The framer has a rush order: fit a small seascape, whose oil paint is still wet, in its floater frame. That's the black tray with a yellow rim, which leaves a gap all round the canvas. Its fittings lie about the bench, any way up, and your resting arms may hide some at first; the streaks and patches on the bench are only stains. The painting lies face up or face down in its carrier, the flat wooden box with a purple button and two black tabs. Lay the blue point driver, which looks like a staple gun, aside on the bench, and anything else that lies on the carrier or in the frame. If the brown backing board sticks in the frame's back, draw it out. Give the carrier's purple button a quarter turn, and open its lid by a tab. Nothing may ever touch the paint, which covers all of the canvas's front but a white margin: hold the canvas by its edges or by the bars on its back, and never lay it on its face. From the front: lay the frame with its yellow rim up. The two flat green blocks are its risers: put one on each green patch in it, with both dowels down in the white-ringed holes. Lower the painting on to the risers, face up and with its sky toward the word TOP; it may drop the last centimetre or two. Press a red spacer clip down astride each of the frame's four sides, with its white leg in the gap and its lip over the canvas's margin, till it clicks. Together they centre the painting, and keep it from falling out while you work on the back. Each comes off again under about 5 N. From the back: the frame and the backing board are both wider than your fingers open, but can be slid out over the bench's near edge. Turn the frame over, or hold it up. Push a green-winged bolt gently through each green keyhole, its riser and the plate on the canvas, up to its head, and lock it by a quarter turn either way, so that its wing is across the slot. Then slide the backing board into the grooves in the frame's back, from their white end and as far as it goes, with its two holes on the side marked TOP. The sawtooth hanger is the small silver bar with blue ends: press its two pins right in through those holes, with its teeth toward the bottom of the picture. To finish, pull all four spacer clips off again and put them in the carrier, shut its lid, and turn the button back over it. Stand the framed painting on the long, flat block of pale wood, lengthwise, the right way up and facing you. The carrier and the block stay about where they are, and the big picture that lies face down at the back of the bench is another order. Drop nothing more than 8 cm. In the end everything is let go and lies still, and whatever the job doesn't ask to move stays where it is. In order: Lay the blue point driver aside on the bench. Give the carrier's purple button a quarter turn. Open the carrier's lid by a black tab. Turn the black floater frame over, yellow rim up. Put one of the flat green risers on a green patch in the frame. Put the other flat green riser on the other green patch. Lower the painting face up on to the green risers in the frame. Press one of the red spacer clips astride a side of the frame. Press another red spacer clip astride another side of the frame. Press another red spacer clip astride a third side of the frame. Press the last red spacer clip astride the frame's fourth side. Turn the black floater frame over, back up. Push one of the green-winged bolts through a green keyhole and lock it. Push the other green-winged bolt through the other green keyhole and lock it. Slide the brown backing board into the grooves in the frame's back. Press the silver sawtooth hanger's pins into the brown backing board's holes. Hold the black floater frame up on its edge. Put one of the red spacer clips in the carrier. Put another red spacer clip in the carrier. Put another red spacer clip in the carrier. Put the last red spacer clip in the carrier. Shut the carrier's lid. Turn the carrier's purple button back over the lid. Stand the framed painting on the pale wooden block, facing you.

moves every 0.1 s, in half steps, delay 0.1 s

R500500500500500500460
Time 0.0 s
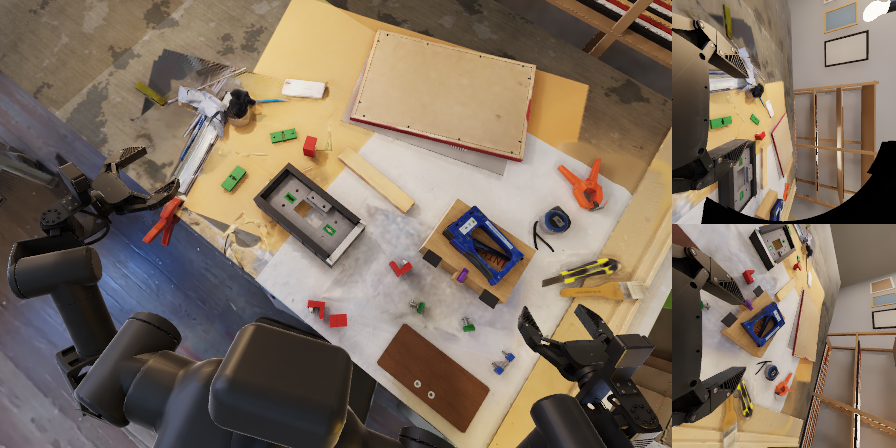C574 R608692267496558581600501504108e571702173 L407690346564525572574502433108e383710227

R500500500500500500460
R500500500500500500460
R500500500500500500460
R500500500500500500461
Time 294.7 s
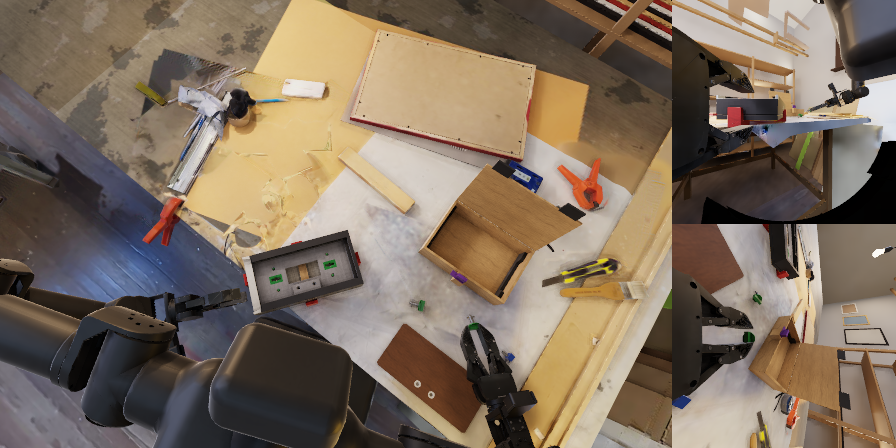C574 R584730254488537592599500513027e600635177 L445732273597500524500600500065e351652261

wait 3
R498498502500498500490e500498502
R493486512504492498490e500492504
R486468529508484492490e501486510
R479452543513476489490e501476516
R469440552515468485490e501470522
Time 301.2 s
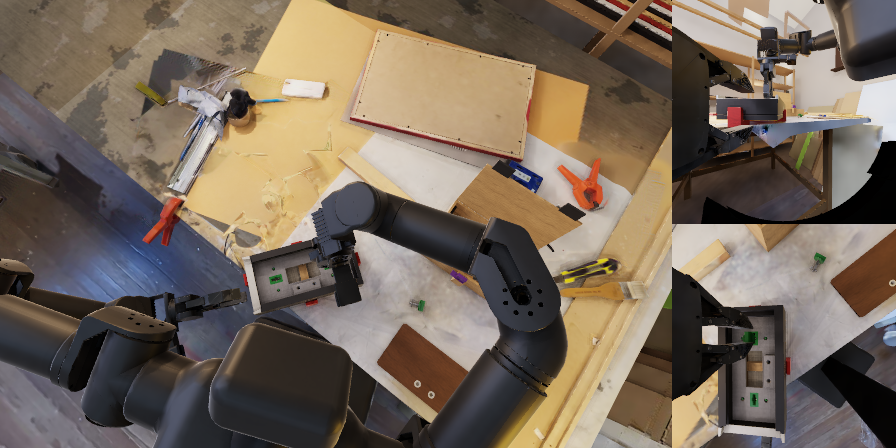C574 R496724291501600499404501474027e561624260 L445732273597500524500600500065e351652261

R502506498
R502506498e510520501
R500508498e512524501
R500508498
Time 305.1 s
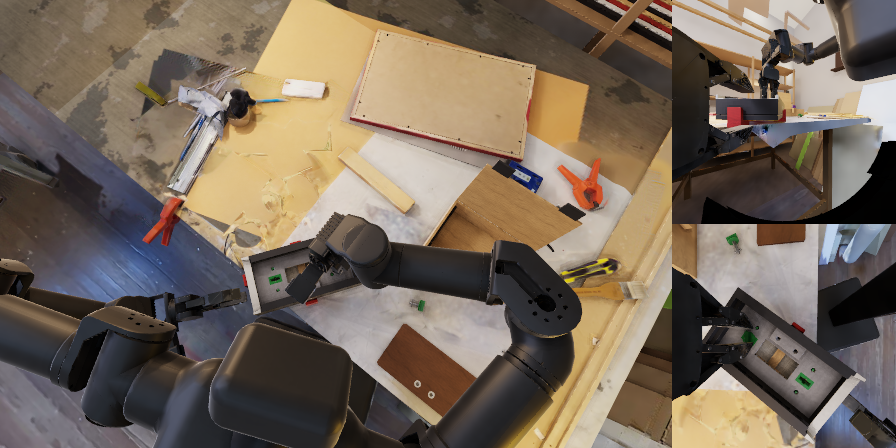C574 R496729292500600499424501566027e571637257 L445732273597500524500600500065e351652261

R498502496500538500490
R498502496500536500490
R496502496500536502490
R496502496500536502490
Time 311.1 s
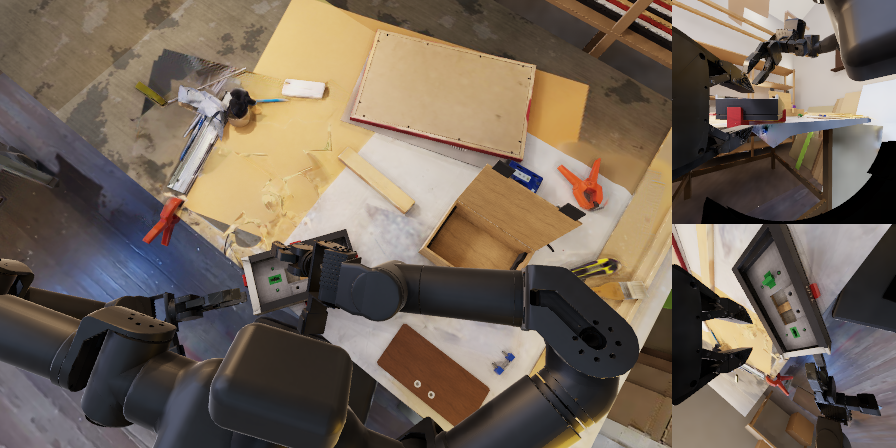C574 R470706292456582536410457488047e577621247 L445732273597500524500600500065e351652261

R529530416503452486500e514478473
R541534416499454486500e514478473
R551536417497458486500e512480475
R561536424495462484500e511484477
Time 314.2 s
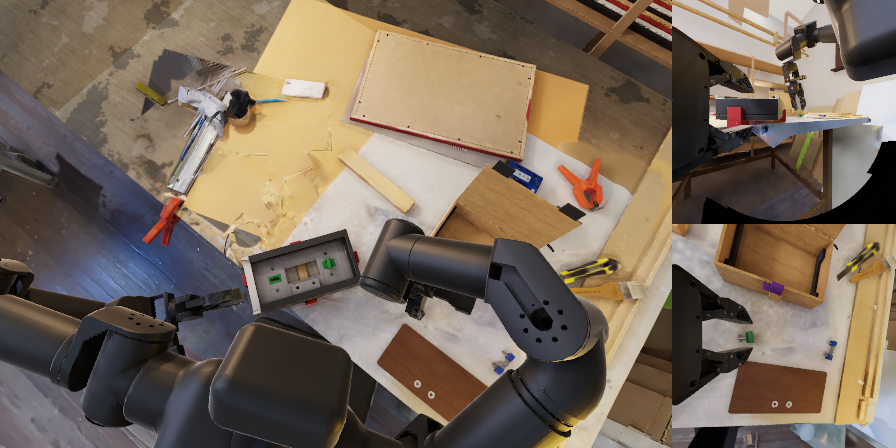C574 R554731266535593485458501409047e564610252 L445732273597500524500600500065e351652261

hold
R500508500500494502500
R500514502500488502500
R496516500498486502500
R496510500498490502500
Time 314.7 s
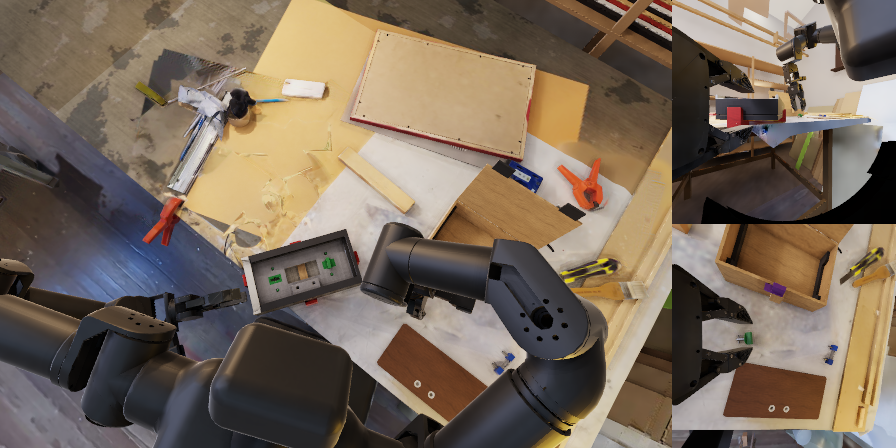C574 R555732266535593486463501407047e564611252 L445732273597500524500600500065e351652261

R496510498
R496512500502498500500
R498512500
R498510498498498502500
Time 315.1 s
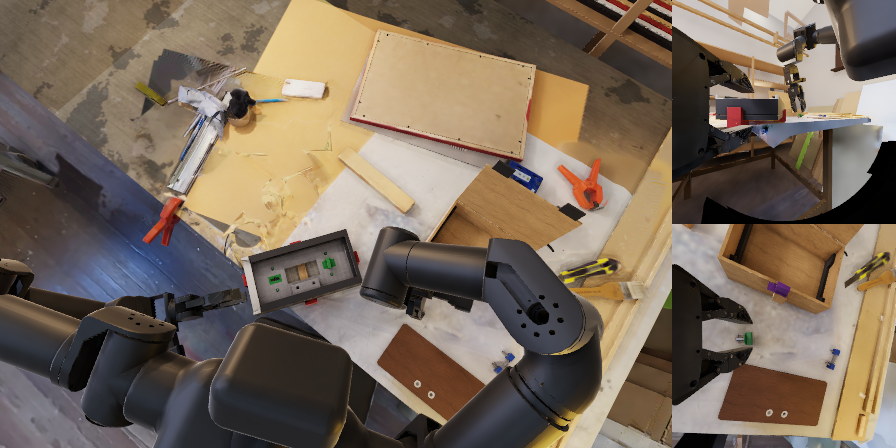C574 R555734266536593488466501406047e564612253 L445732273597500524500600500065e351652261

R500510500
R500508498
R500508500502498500500
R500508500
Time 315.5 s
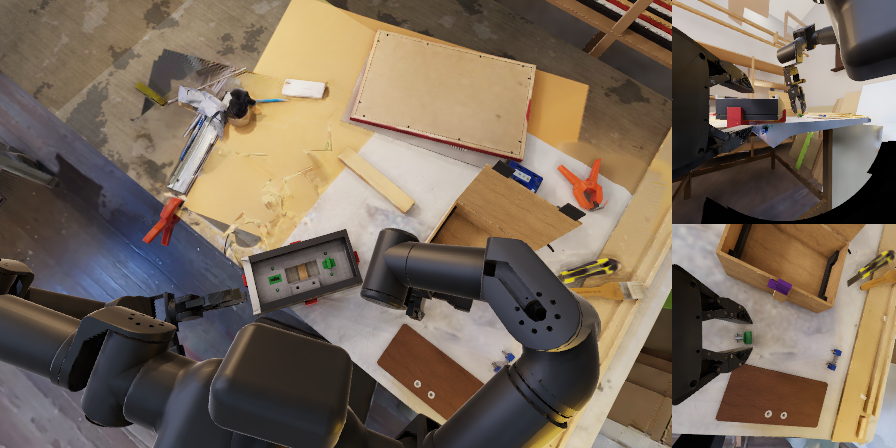C574 R555736266536593488467500406047e565614254 L445732273597500524500600500065e351652261

R498508496
R498508498
R500510500
R500510500
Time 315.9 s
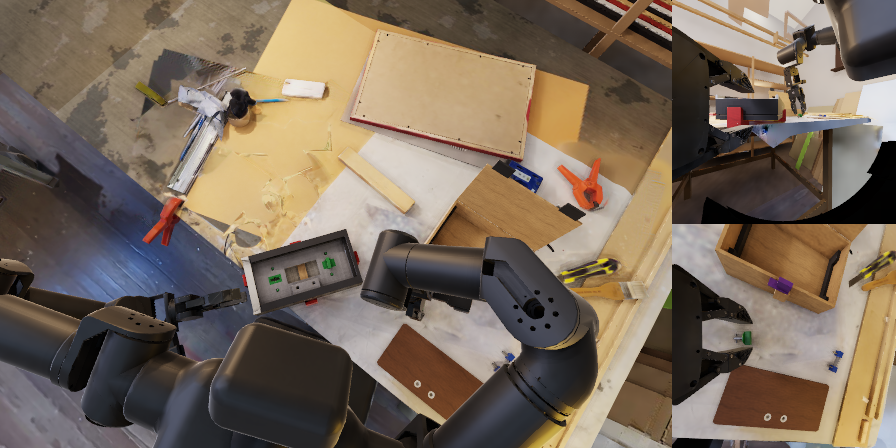C574 R555737266536593488467501405047e565614254 L445732273597500524500600500065e351652261

R500508500500498500500
R500508500
R500508500e508514500
R498506500e510512501
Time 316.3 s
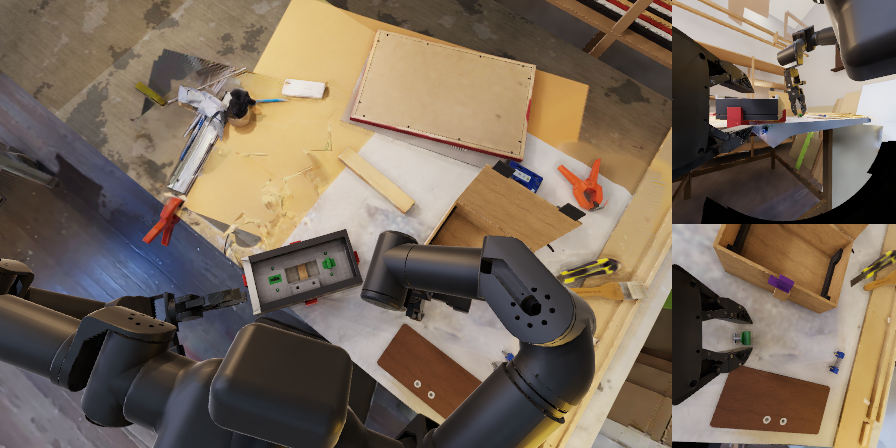C574 R556739266536592488468500405047e565616255 L445732273597500524500600500065e351652261

R496502502500500502460
R498500502500500502460
R498500502500500500463
R498500502500500500474
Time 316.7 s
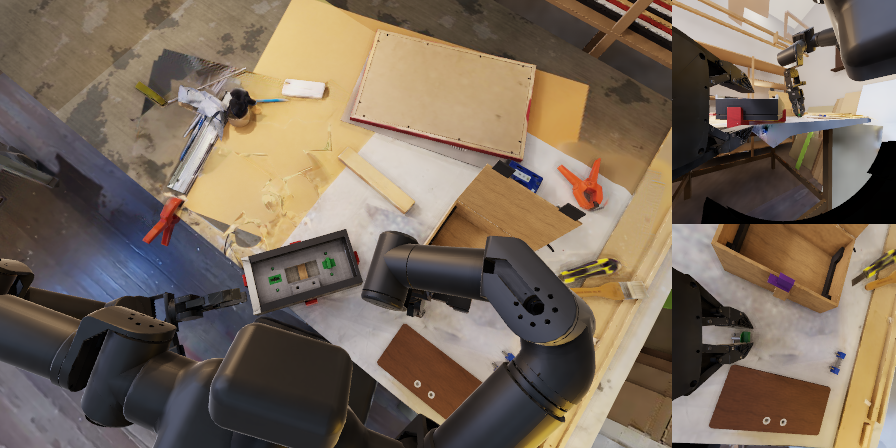C574 R556739266536593488468500405027e566617255 L445732273597500524500600500065e351652261

R498500502500498500474
R498500502500498502474
hold
hold
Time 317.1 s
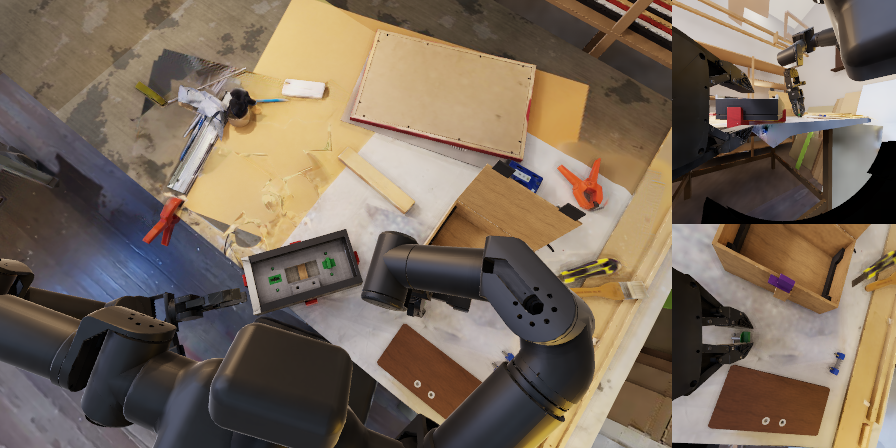C574 R556739266536593488469500405027e566617255 L445732273597500524500600500065e351652261

hold
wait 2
R498472500
R498446500
R502420506
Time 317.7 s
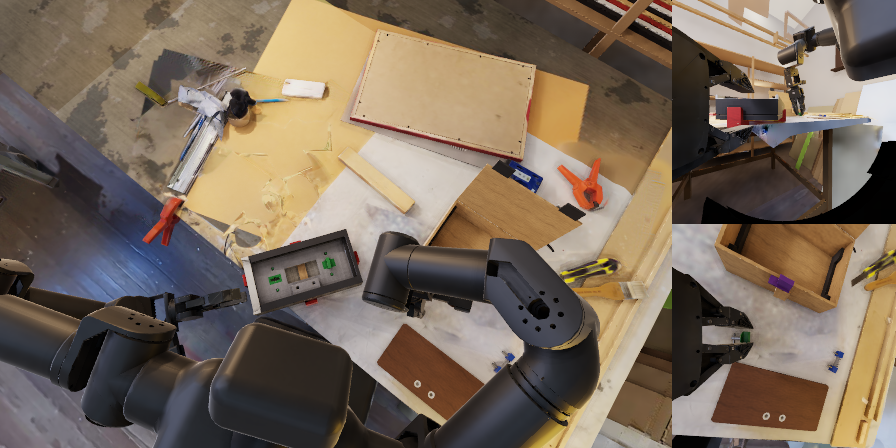C574 R555734265535593487469499405027e567613252 L445732273597500524500600500065e351652261

R502408506
R504402508
R504402508e483420443
R502400508e478420437
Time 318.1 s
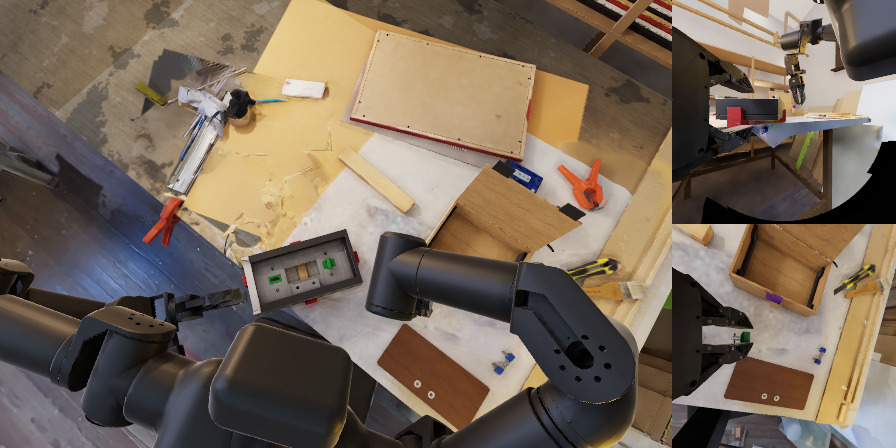C574 R554716265534593487469498405027e567601242 L445732273597500524500600500065e351652261

R508398508504500496490
R506402506
R504402506
R502442504e485462455
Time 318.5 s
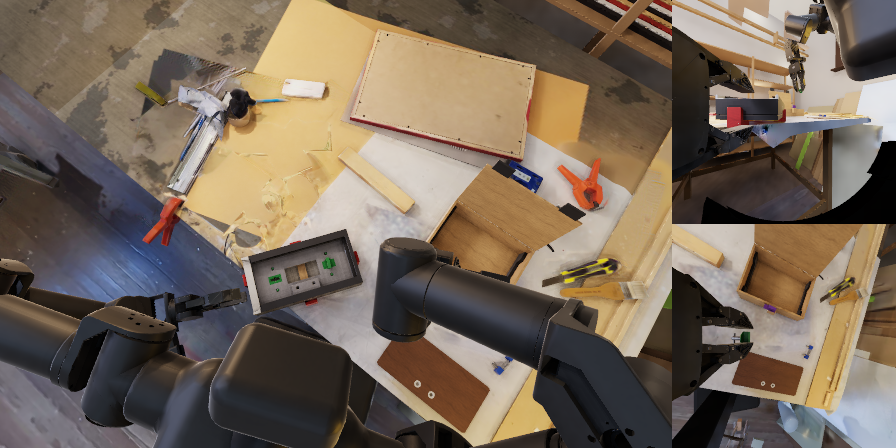C574 R555696265535593487469498405027e564589231 L445732273597500524500600500065e351652261

R502482506e485480481
R506498498
hold
hold
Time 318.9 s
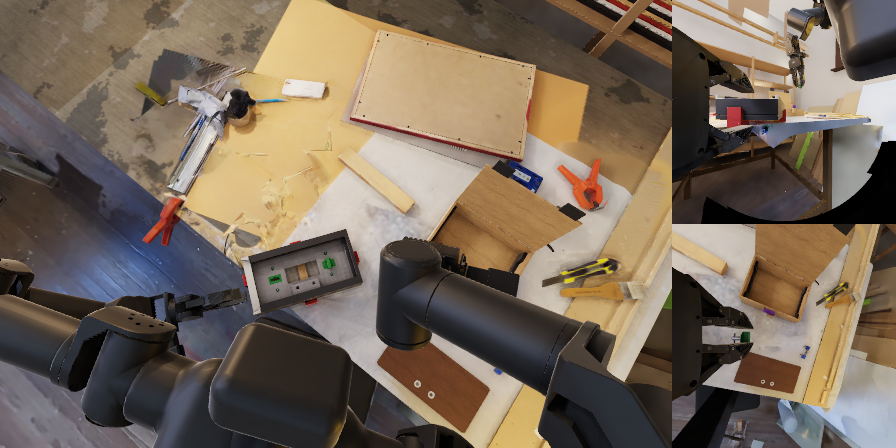C574 R555693266535593488469500405027e563586227 L445732273597500524500600500065e351652261

hold
R500500500e498500502
R494504500500502502490e498500504
R486512499500504506490e500502506
R478518499499506510490e502506508
R470522498497508512490e501508512
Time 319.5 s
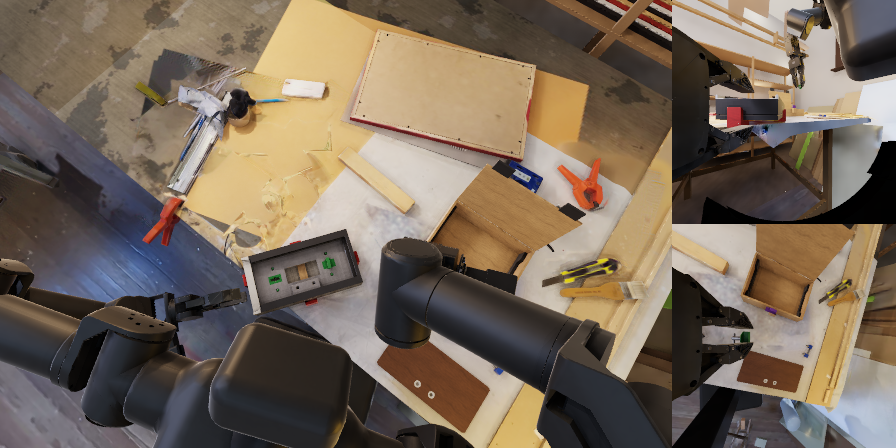C574 R553695266532594488467499406027e562586228 L445732273597500524500600500065e351652261

R462526500497510516490e501510514
R452528501499512518490e501510516
R446530503499514520490e503512518
R438530506499516522490e503514520
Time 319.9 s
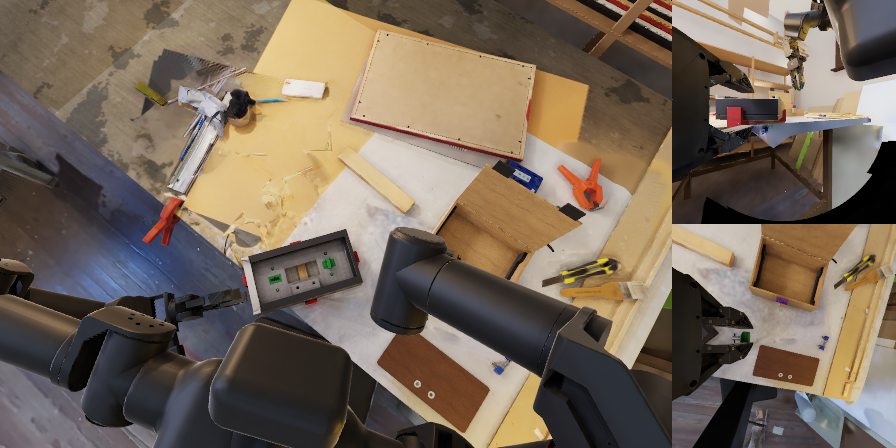C574 R542701265517597484459492409027e563588231 L445732273597500524500600500065e351652261

R433530510501520524490e503516520
R427528518502522526490e503516520
R422524525502526526490e503518524
R418522533502530526490e502522526
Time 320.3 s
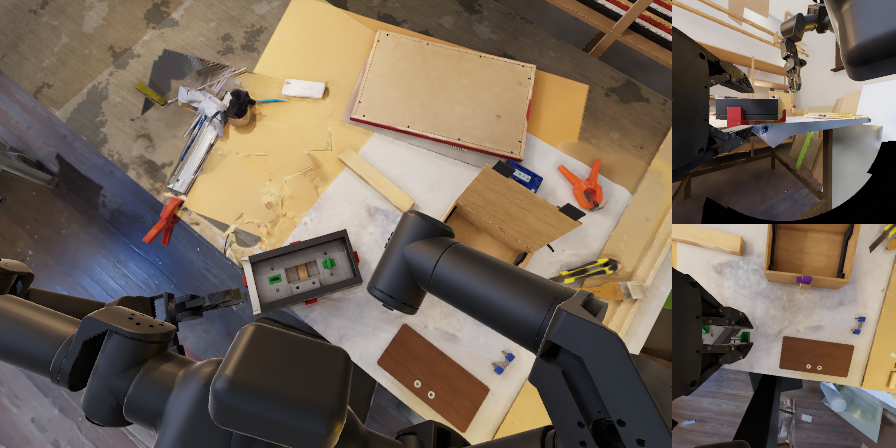C574 R528706268498599484449486415027e563591234 L445732273597500524500600500065e351652261

R415518541502534526490e502524528
R417514551502536526490e502524528
R422510563505540524490e502526528
R430508572505546522490e502526526
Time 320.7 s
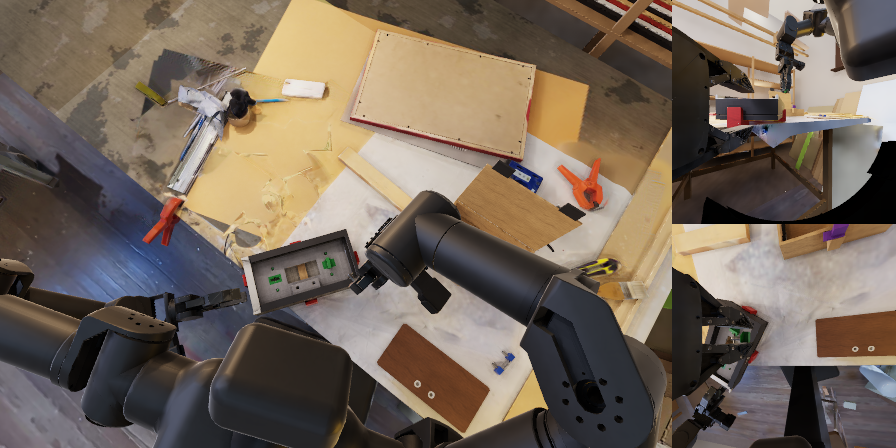C574 R510709278476597491433476430027e564596240 L445732273597500524500600500065e351652261

R437506580503548520490e502528528
R451504587501550518490e500530528
R460504594499554516490e500530528
R476506597497556512490e500532526
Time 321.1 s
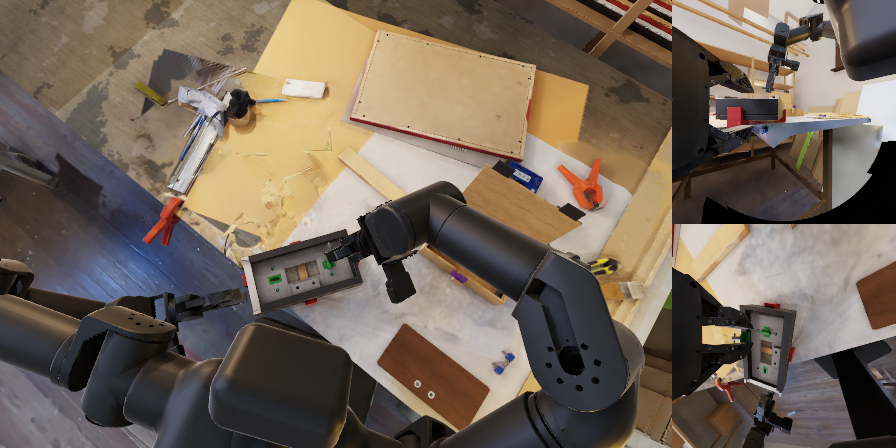C574 R497709295461592505416466458027e564601245 L445732273597500524500600500065e351652261

R490510598495556510490e500534526
R502512596491558510490e500534526
R517518589490558507490e501534524
R529524582486558503490e501534522
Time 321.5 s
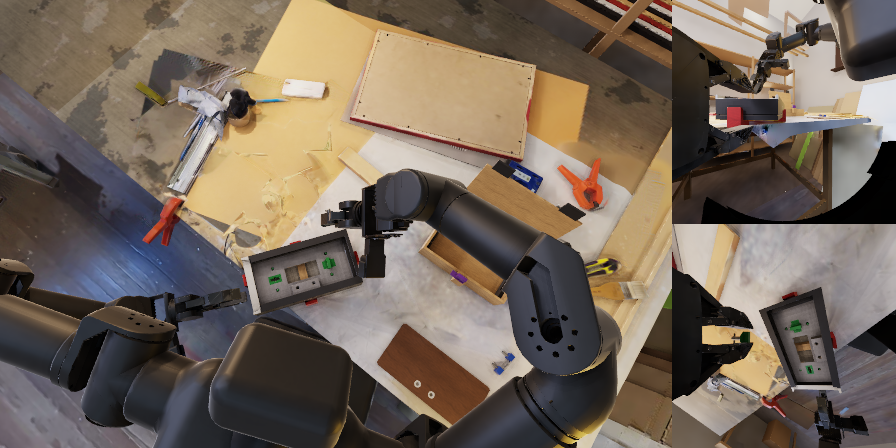C574 R496710318459589520409458503027e564608251 L445732273597500524500600500065e351652261

R536528572482558503490e499536522
R540530563480556503490e499534520
R545534549476554503490e499534518
R546538537476550503490e499534518
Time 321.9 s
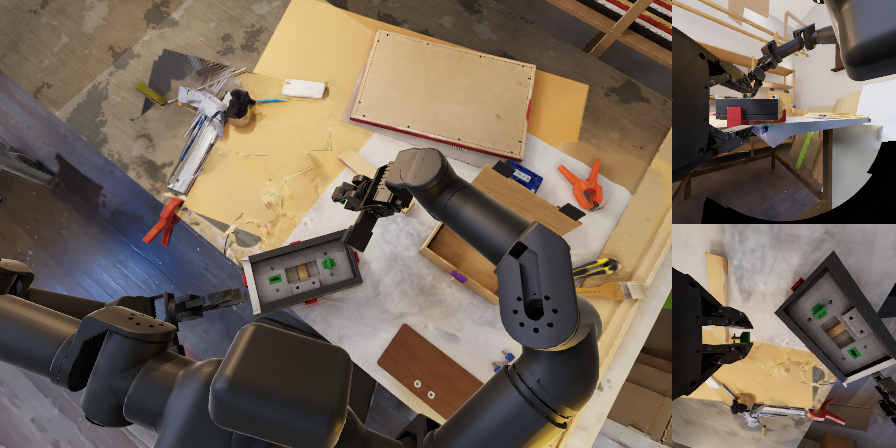C574 R504716331467592522421460547027e564615254 L445732273597500524500600500065e351652261

R546540527474548502490e499532516
R543538515472546504490e499532514
R538536506472542504490e499530514
R532536498472538504490e497530512
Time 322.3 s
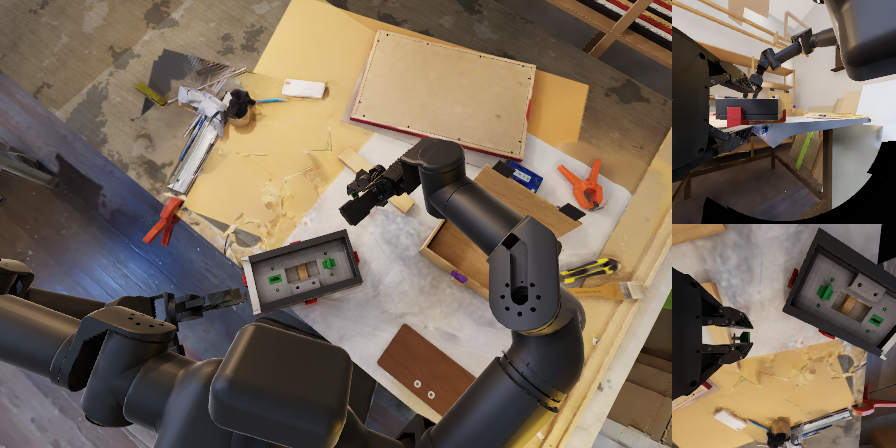C574 R513723335471595513443472577027e564621257 L445732273597500524500600500065e351652261

R526532494472536506490e497528512
R523530491474532506490e497526510
R519526489476528505490e497524510
R513522487476524507490e498522508
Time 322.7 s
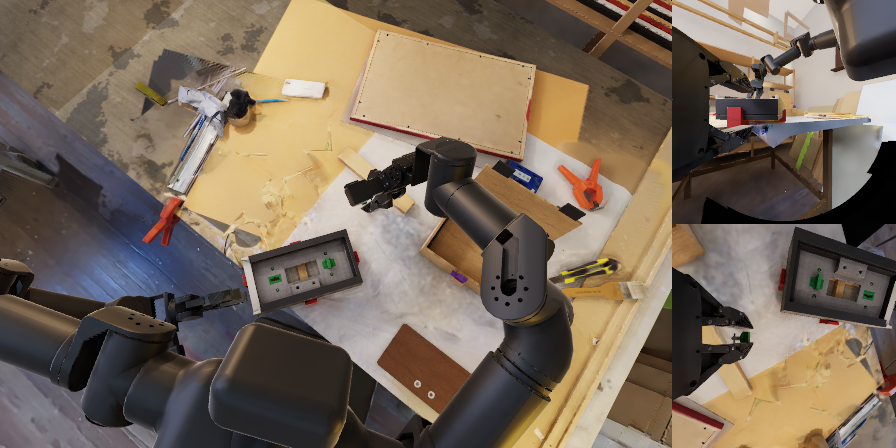C574 R518728333468595502465487593027e564626259 L445732273597500524500600500065e351652261

R507516488480520507490e498520508
R507514490484516505490e498514506
R503510490488512505490e498512504
R504508492490510501490e500508502
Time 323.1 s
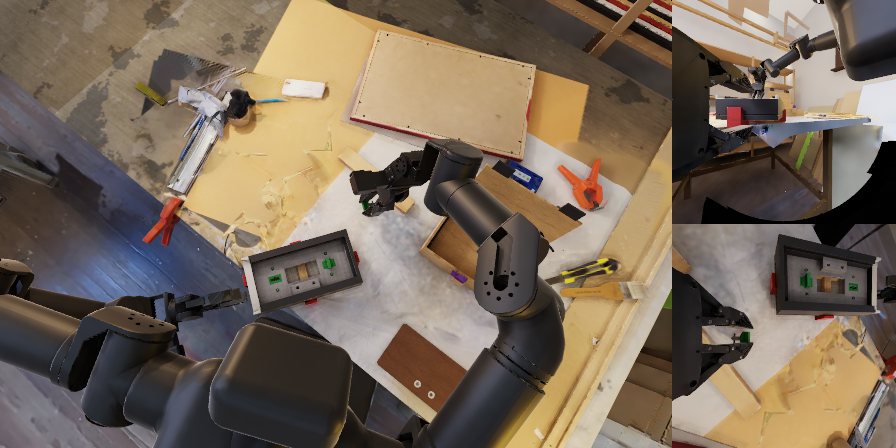C574 R519730330464593494477497597027e563629260 L445732273597500524500600500065e351652261

R502506494494506502490e500506502
Re500504502
hold
hold
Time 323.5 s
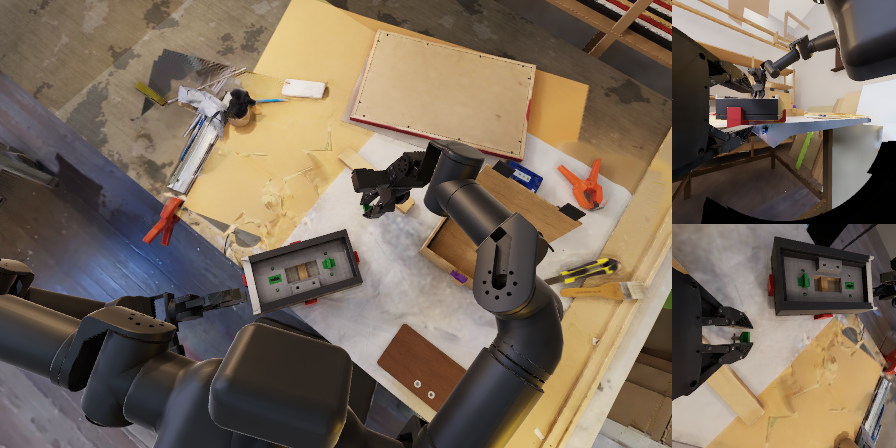C574 R519731330463593492480500598027e563630261 L445732273597500524500600500065e351652261

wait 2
R500504502
R500506502
R498508500
R498508498
R500508498
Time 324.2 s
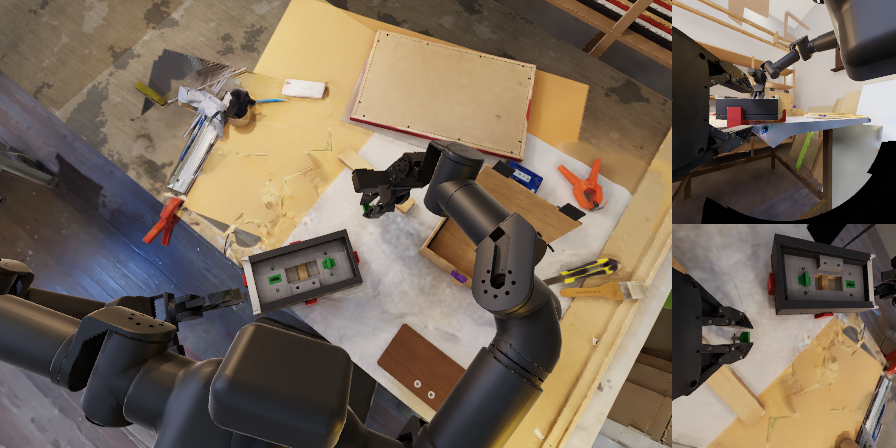C574 R519732330463593493480500598027e564630261 L445732273597500524500600500065e351652261

R500504500e512516497
R500504500e512518497
R494504500
R496508498
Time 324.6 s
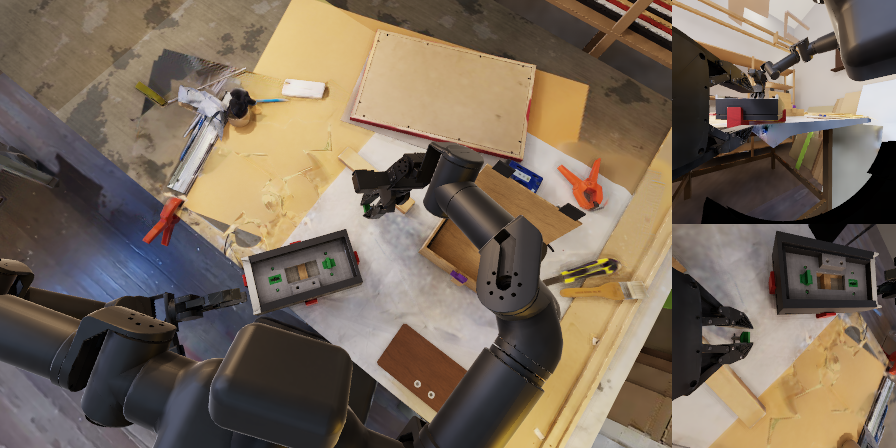C574 R519733330463593493480500598027e565633260 L445732273597500524500600500065e351652261

R498508500
R498506502
hold
R498504500e508516496
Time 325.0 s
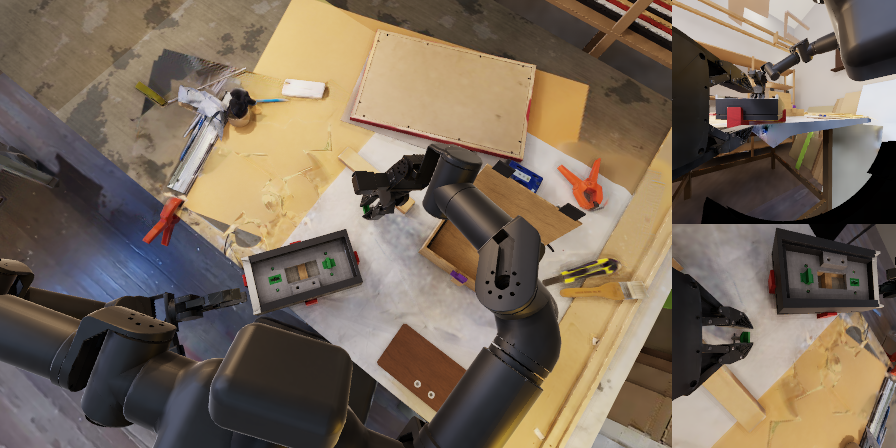C574 R519735330463593492480500598027e565634260 L445732273597500524500600500065e351652261

R498506500e510518497
R494506500
R496506498498500502490
R500506500
